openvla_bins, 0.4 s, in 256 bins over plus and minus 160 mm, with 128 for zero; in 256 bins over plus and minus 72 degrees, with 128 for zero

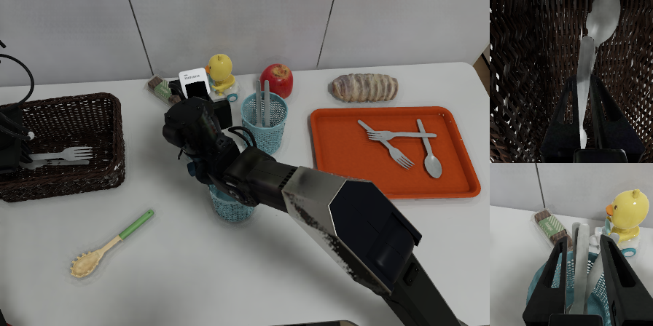R -95 -127 663, -25 -70 67, 97 -23 13, 26. L -405 -13 670, -3 38 93, -16 -92 37, 10. Camera 661, 0 -49 -87

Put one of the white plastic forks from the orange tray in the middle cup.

159 129 101 119 126 131 72 185 102 76 149 131 174 0
